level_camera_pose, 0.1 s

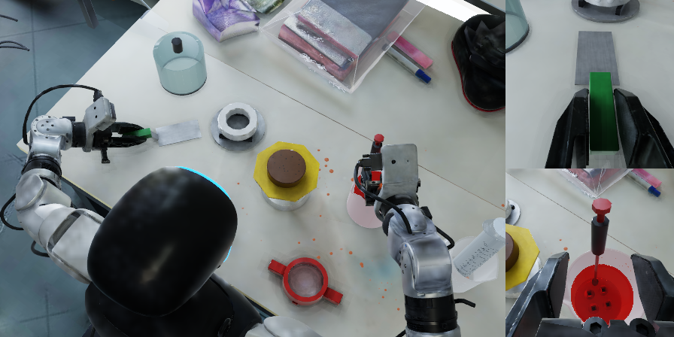R 210 755 382, 0 51 86, 100 -5 4, 46. L -225 901 530, 88 41 23, 25 1 -97, 16. Camera 927, 0 89 45, 100 0 0
R553689346500551586600495504046 L444725383588541523525501403016

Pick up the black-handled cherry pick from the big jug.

L444725383588541523525501403000
